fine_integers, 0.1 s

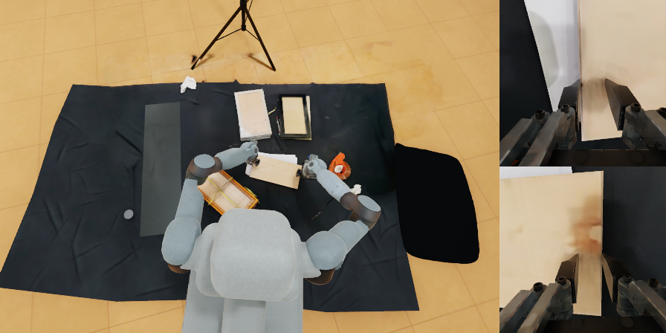R 464 -306 41, 9 11 -99, -17 -98 -13, 26. L 522 -7 41, 5 -13 -99, -19 -97 12, 26. Camera 50 15 1450, 31 0 -95, 6 -100 2
46412,-30600,4076,-30073,2690,-1259,2595,52163,-702,4097,30025,-2852,913,2606

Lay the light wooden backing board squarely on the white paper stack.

49791,-28486,4256,-29991,1602,-1252,2471,52793,-98,4310,29945,-1626,997,2470
